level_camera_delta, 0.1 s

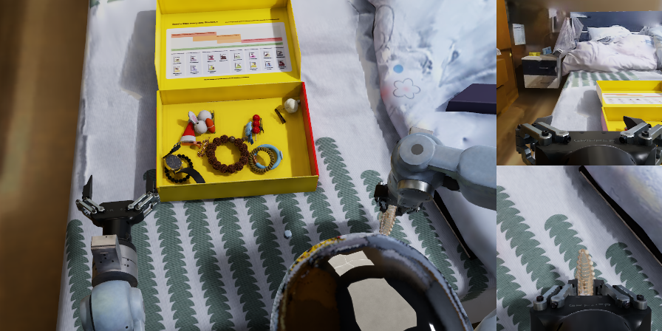R 292 1170 517, 4 99 14, 96 0 -27, 21. L -245 1044 542, -10 24 97, 99 1 10, 103. Camera 1223, 0 88 47, 100 0 0

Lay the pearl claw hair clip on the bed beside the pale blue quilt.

R501508500500500500493
